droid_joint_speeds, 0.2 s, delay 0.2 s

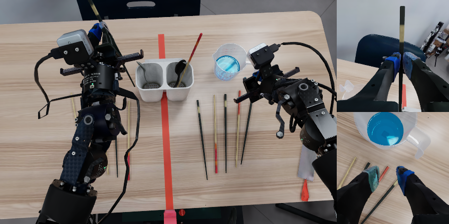R joints 35 44 -45 64 45 10 -37, 409 -226 114, 56 16 -81, 41 -91 11, 21. L joints -19 -11 23 93 -29 28 11, 452 120 304, 100 3 -5, 4 -96 29, 5. Camera 140 7 754, 28 -2 -96, -5 -100 1

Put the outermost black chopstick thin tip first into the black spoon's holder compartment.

[-0.08, -0.23, 0.10, -0.21, 0.10, -0.55, -0.09, 0.75, 0.01, 0.14, 0.05, -0.25, 0.03, -0.14, -0.47, 1.00]
